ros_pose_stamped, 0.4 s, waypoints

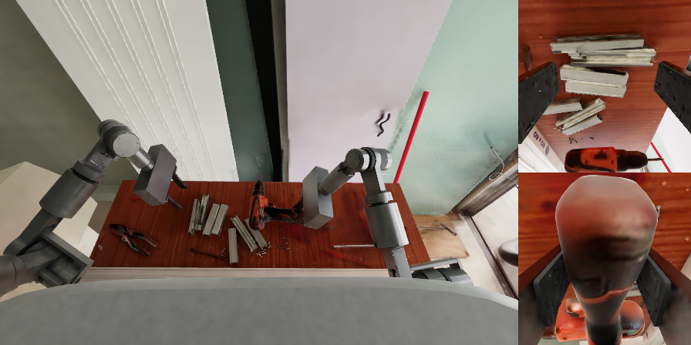R 453 -127 108, 2 36 -93, -100 10 2, 40. L 513 264 143, 2 -28 -96, 100 -5 3, 72. Base. Head 0 52. Camera 62 -2 855, 61 0 -79, -1 -100 0
right_pose: {position: {x: 0.4530, y: -0.1270, z: 0.1082}, orientation: {x: -0.659, y: 0.729, z: 0.129, w: 0.130}}
right_gripper: {position: 0.0400}
left_pose: {position: {x: 0.5129, y: 0.2638, z: 0.1432}, orientation: {x: 0.717, y: 0.682, z: -0.089, w: 0.108}}
left_gripper: {position: 0.0720}
base: {forward: 0.0000, left: 0.0000, turn_left: 0.000}
head: {pan: 0.000, tilt: 0.899}

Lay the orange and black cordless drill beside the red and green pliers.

right_pose: {position: {x: 0.4470, y: -0.0461, z: 0.1075}, orientation: {x: -0.588, y: 0.787, z: 0.116, w: 0.145}}
right_gripper: {position: 0.0000}
left_pose: {position: {x: 0.4862, y: 0.1533, z: 0.1702}, orientation: {x: 0.795, y: 0.601, z: -0.067, w: 0.056}}
left_gripper: {position: 0.0724}
head: {pan: 0.000, tilt: 0.898}
